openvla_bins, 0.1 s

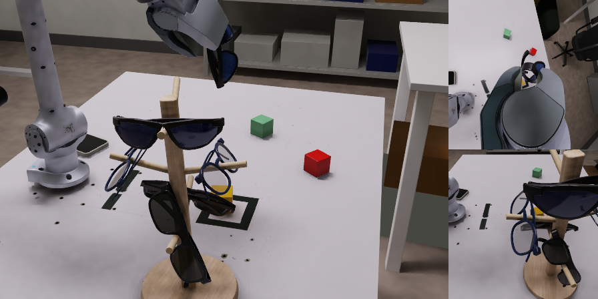R -35 -196 954, 52 56 65, 80 -4 -60, 42. Camera 594, 0 -88 -48

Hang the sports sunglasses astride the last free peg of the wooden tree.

124 127 119 117 129 120 77
